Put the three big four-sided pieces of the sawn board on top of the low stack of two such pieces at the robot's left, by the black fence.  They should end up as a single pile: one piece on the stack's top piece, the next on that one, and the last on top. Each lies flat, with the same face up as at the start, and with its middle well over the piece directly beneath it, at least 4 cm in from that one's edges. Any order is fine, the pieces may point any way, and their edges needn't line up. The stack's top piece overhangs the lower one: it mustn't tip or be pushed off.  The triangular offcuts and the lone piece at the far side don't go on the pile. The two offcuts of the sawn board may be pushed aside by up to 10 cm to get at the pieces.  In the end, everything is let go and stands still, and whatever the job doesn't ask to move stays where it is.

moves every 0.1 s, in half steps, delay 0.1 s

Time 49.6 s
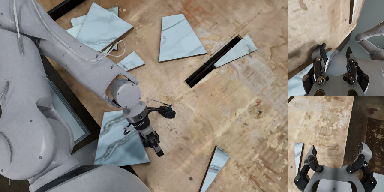C577 R623648193551560561577499436121e544659114 L513674240548553430534415459059e424598316

L447484492470454461500
L429480505476450464500
L403480522482442472500
L384478531485438478500
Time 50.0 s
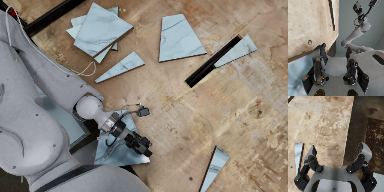C577 R623648193551560561577499436121e544659114 L503667239582518446512402485059e408600309

L370486534493436490500
L360496533500434500500
L358512518513434509500e603606560
L353522497526446516500e545604528
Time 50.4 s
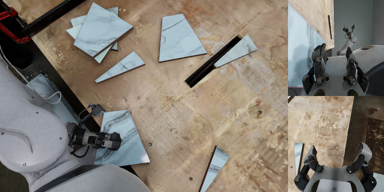C577 R623648193551560561577499436121e544659114 L480664245598509485508401492059e396597300

L390512504523450508500e529600516
L368528481523438516500e460592446
L349544457522426526500e406574366
L367558425492430520500e396570330
